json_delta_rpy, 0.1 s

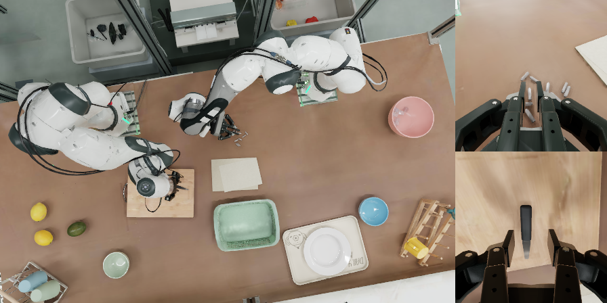R 367 -259 46, 7 13 -99, -90 43 0, 41. L 154 71 37, 36 79 -50, 91 -42 0, 17. Camera 344 -4 1380, -7 1 -100, 18 98 0

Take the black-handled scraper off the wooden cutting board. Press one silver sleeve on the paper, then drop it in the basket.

{"right": {"position": {"x": -0.1, "y": -0.1, "z": -1.0}, "rotation": {"roll": -0.2, "pitch": -0.1, "yaw": 0.0}}, "left": {"grip": 0.18}}
